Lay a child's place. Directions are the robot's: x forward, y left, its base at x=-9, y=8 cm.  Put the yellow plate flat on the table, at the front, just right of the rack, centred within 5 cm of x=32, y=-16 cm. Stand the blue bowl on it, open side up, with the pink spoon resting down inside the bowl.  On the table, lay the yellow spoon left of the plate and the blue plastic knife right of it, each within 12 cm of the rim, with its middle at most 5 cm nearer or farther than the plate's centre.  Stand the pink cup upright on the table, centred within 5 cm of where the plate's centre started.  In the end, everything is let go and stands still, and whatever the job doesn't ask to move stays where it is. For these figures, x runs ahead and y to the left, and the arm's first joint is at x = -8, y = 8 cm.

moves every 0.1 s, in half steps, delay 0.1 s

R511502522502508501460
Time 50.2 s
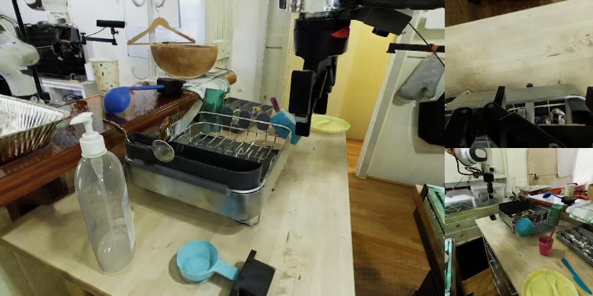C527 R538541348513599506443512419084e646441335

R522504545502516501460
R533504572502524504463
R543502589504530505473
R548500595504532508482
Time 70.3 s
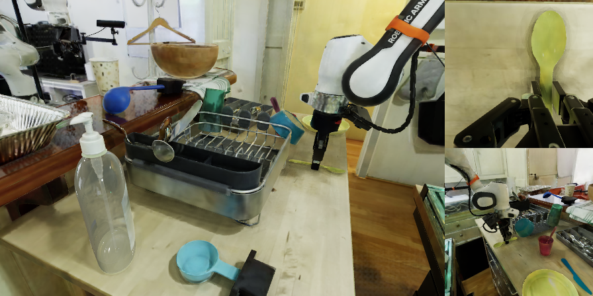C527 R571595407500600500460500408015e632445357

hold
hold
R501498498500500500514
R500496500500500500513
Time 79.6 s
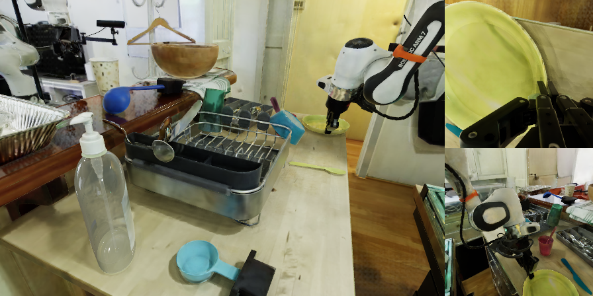C527 R605593470510593536477537410002e636452379

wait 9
R500482500
R500466497
R490458469
R482454439
R481456419
R483466398
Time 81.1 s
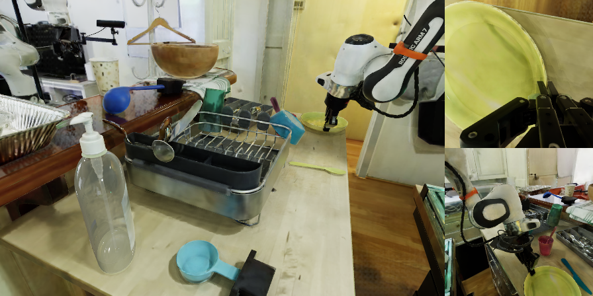C527 R602590469508593537477538410002e636450376

R486474388
R486480383
R496484407
R497484410
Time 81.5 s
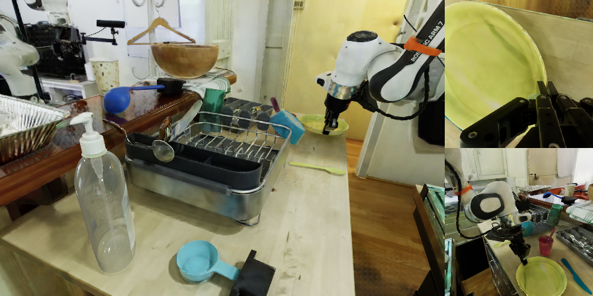C527 R597588456507593536477537410002e637447369

R496484407
R492484399
R497482417
R495482416
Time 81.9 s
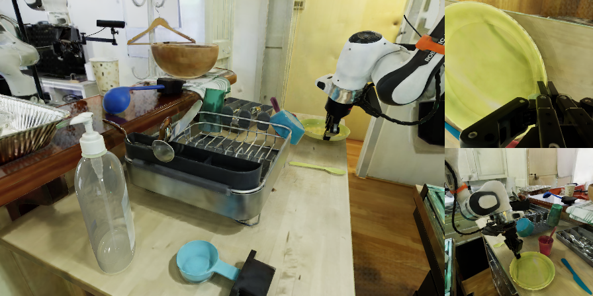C527 R593589445507593535477536410002e637445364

R495482413503502495498
R490484403503502495498
R498484423503502495498
R486486429505500493498
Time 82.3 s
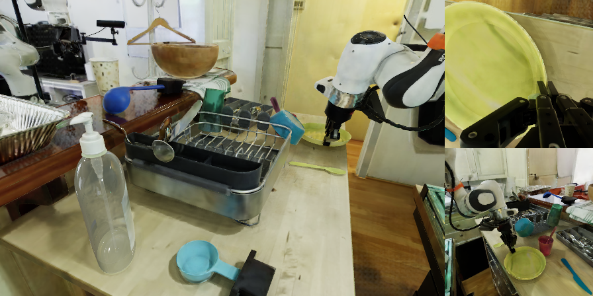C527 R588589433507594535476535409002e638444359

R479488439505502493498
R473490444505502493498
R477492452502502494498
R485498463502502494498
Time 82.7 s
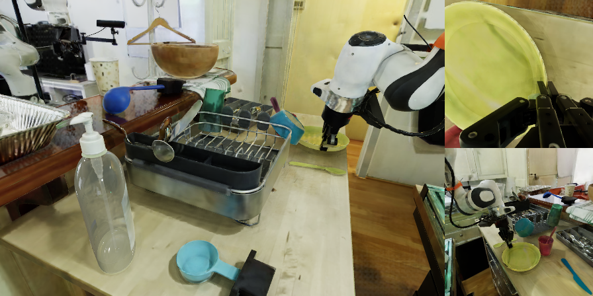C527 R582589425507593535477536410002e637443356

R491502472502502494498
R493506478502502494498
R495510482502502494498
R498512486502502494498
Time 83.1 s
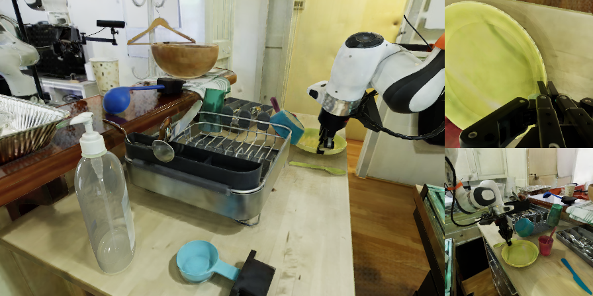C527 R579589421506593535477536410002e636443355

R500510490502502494498
R501512496502502494498
R503514500503500492498
R504516501503500492498
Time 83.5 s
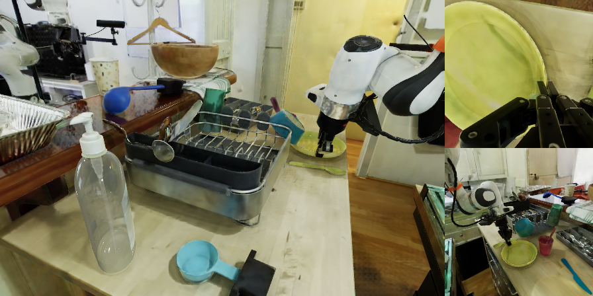C527 R578592419507593535476536410002e635444356

R504512501502500494498
R504508501502502494498
R506504502502502494498
R507504500502500494498
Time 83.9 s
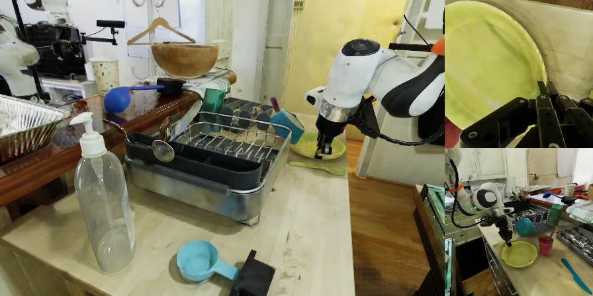C527 R578593419507593535476536410002e634444358

R507502500502500494499
R507502500502500494499
R507502500
R507502500
R507502500
R506502499
hold
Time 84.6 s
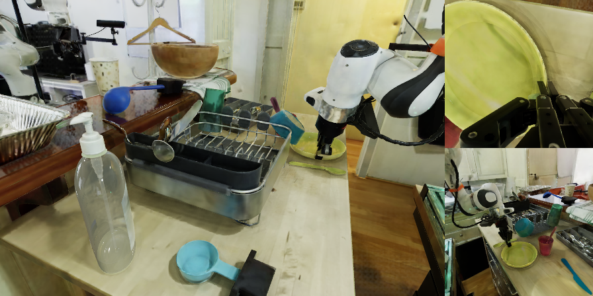C527 R578593419508593536477537410002e634444358

hold
hold
R504500501
hold
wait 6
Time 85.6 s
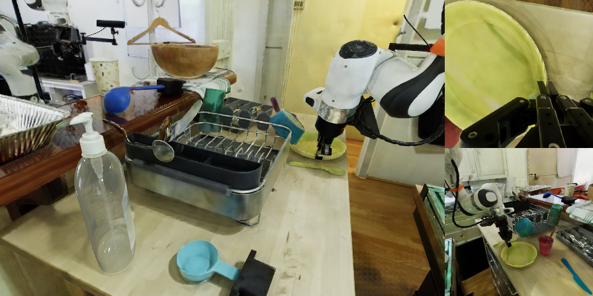C527 R578593419509593536477537410002e633444358

hold
hold
hold
hold
R501500498500500500540
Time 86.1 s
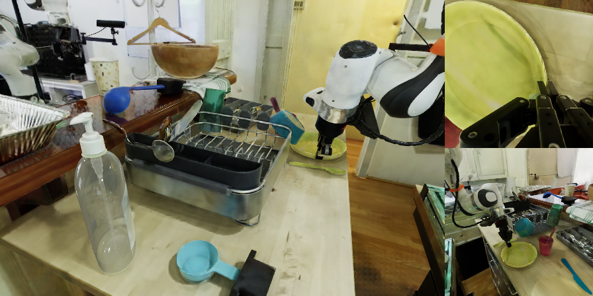C527 R578593419510593536477537410002e633444358

R501498498500500500540
R499484492500500500540
R495468487500500500540
R492430480499500502540
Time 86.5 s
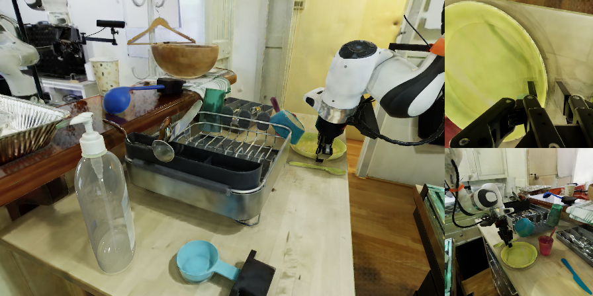C527 R578593419510593536477537410028e634444357

R490392476498500503540
R492368504494502505540
R497360532490506508534
R501368562485508511525
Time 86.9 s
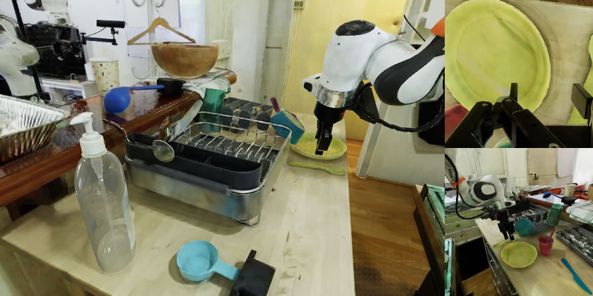C527 R576582420510594533474534410064e639442350

R498380584479510512517
R486396597476510513507
R473410605474512513500
R461436602475510512500
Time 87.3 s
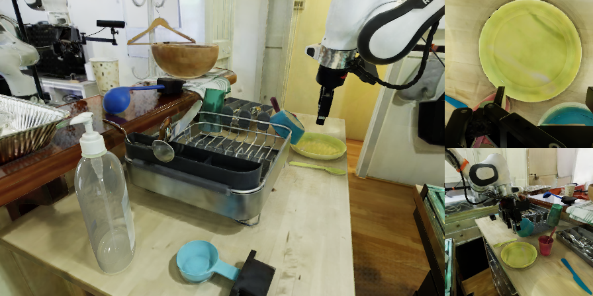C527 R578564433507597524465526410085e645441345

R450458597476508510500
R446478592477508508500
R440492590478508507500
R439500587480506508500
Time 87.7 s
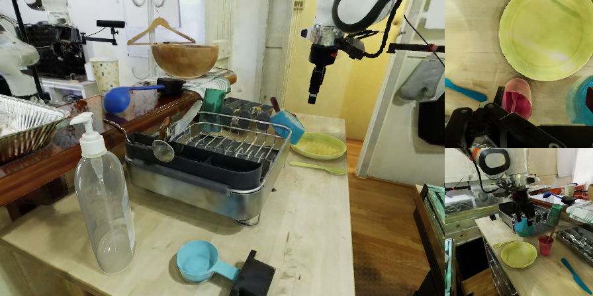C527 R574555446504599514458515410085e641442352

R443502582481506506500
R454502566487504505500
R461502556488502504500
R465500546489502505500
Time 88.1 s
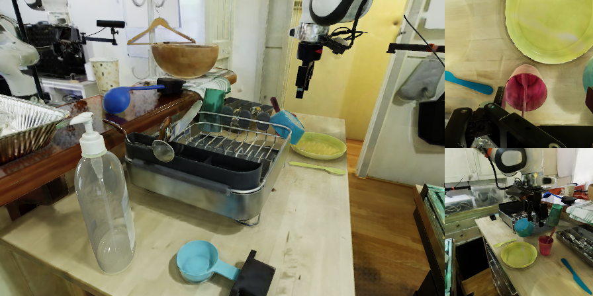C527 R569556456503600507454508412085e633445362

R467498540491500506500
R471498538491500506500
R474498533492500504500
R479498527494500505500
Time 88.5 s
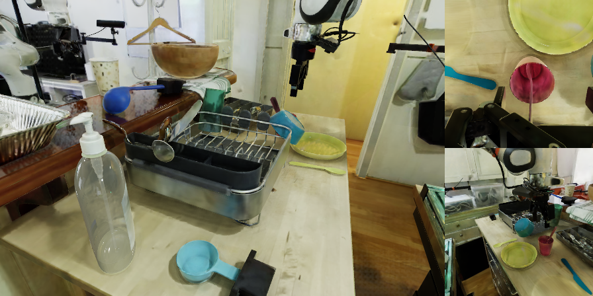C527 R566556461503600504452504412085e630448367

R478498524494500505500
R480496522494500505500
R478496524494500505500
R481496521494498505500
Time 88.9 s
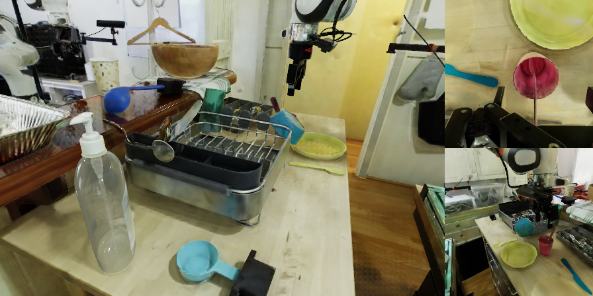C527 R564556464502600502451503413085e628449370

R483496517497498505500
R485498511497498505500
R487496508497498505500
R488496506497498505500
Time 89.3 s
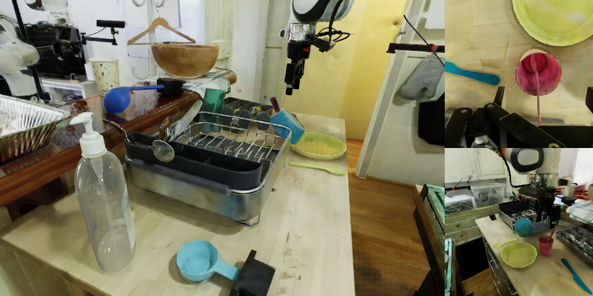C527 R564557465502600501450502413085e627450371

R488496506497496505500
R488496506497496505500
R488496506
R488496506
R488496506
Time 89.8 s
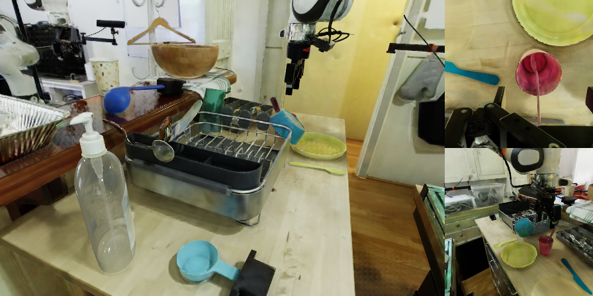C527 R564557465502600501451502413085e627451372

R488496506
R489496505
R493498503
R494498501
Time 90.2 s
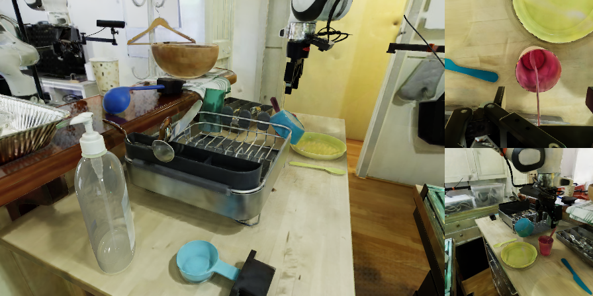C527 R563556466500600500451500413085e626451372

R496500499
R497500498
R497500498
R497500498
R497498498
R497498498
R498498496
R498500496
R498500496
R498500496
R498500496
R498500496
R495512497
R493526495
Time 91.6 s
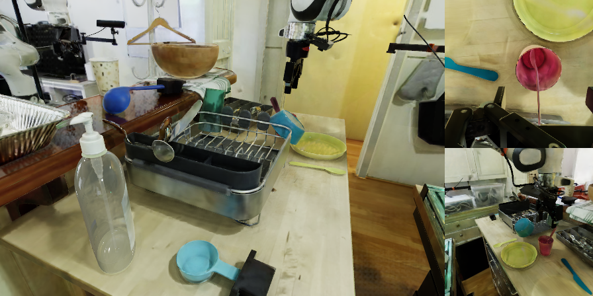C527 R562556466500600499452499412085e626451373

R493554495
R492580497
R493576500
R494576501
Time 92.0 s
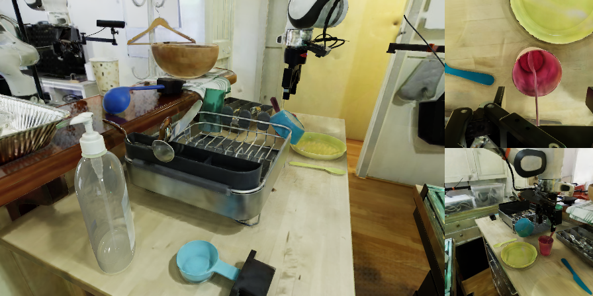C527 R562563466501600498452499412085e624453374

R496568502
R497558500
R497546500
R498538499
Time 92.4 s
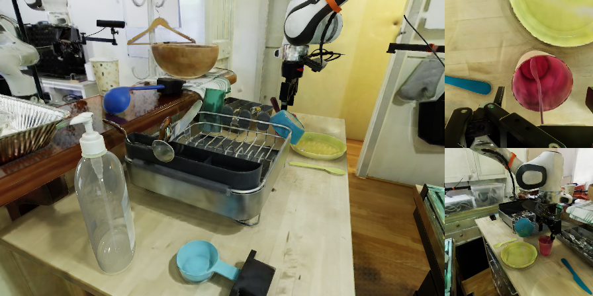C527 R561573466501600498452499412085e621456378

R498532499
R498528499
R498526499
R498524499
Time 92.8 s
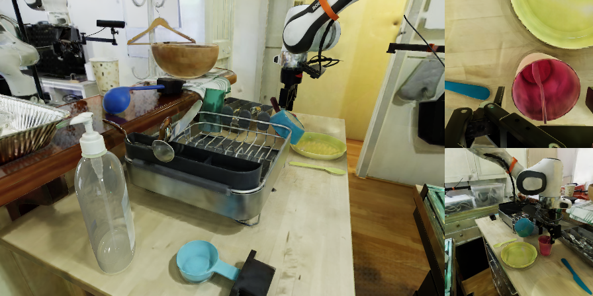C527 R561577466501600498452499412085e620457379

R498522496
R498522496
R498520496
R498514496
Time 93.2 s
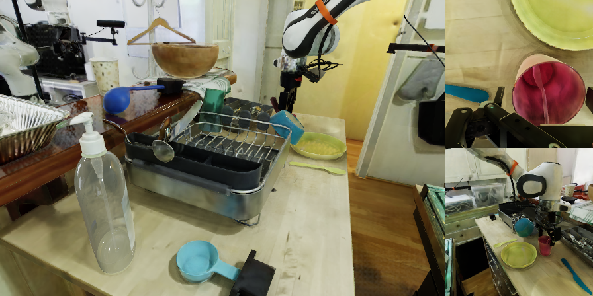C527 R561580466501600498452499412085e619458380

R497510498
R497506498
R497504498
R498502496
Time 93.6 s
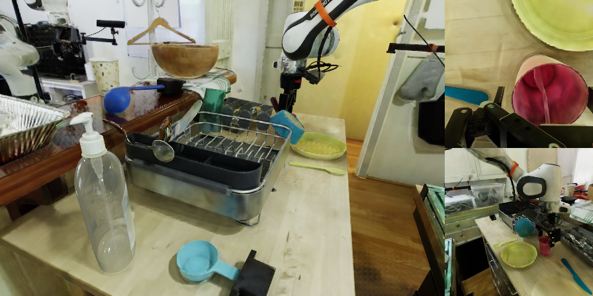C527 R561581466502600498452499412085e619458380

R498502496
R499502494
R499500494
R499500494
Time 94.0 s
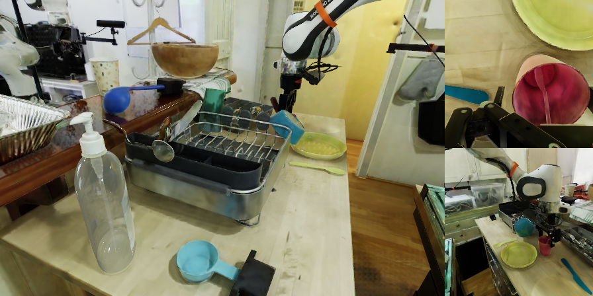C527 R561582467501600499452499412085e619458380

R499500494
R499498494
R501494496
R501494496
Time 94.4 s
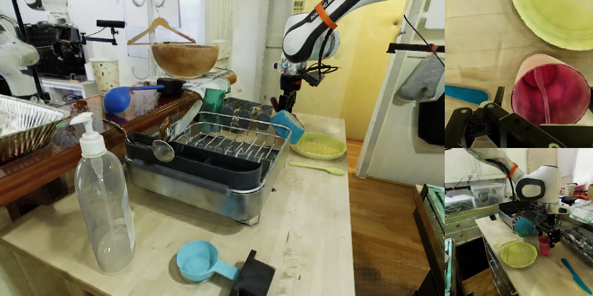C527 R561583466500600499452500412085e619458380

R501494496
R501494496
R501494496
R502494497
R502492497
R502494497
R502494497
R502496497
R502496497
R504496498
R503496500
R503496500
R502498501500502500460
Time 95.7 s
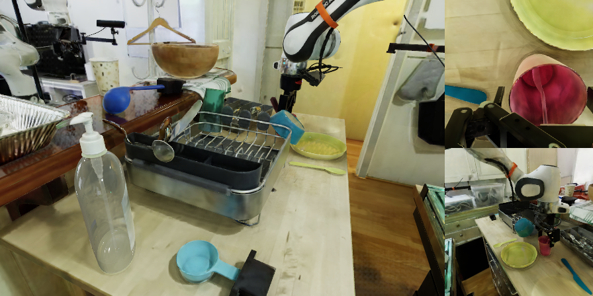C527 R561582466500600500452500412085e619458380

R502498501500502500460
R502498501500502500460
R503500500500502500460
R502500501500502500460
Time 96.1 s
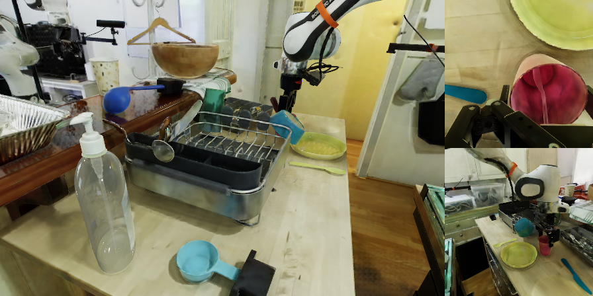C527 R561582466500600500452500412075e619458380

R502500501500502500460
hold
hold
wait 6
R500482500
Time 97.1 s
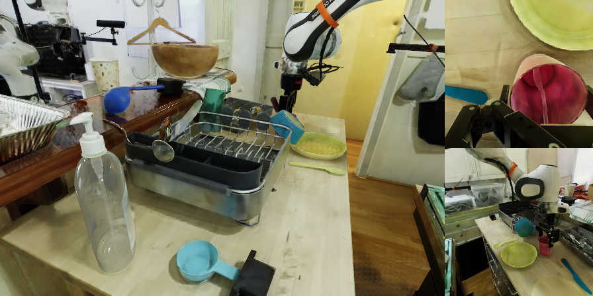C527 R561582466500600500451499413075e620458380

R500466503
R523442516501506498490
R547424528500514497490
R570438539498522496490
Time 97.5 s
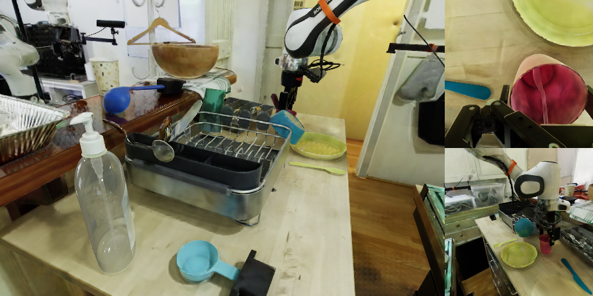C527 R562578467499600501450500414075e621457379

R586460548498526496490
R589482550498528496490
R589498547497530498490
R586504545495530497490
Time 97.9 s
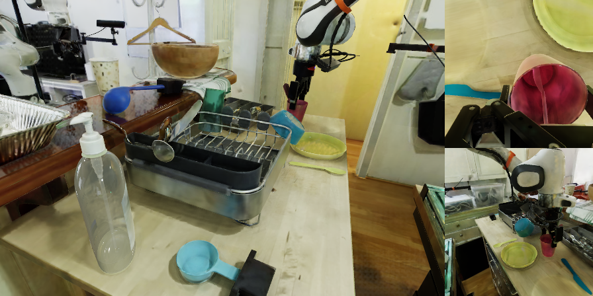C527 R574571475499600502438501421075e626454378

R582504543495530497490
R581506544495530497490
R579506548497530498490
R579508551497530498490
